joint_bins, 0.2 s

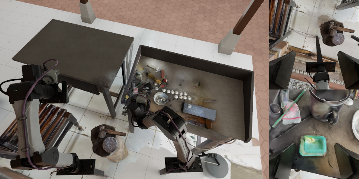R joints 45 121 53 39 53 21, 409 -83 22, 93 -19 -30, -19 -98 5, 79. L joints 10 85 111 -88 6 9, 276 347 317, 48 -2 -88, -1 -100 1, 87. Camera -83 -22 987, 52 -1 -85, -2 -100 0

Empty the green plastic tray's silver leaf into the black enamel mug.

132 104 128 97 132 132 233 128 128 128 128 128 128 255
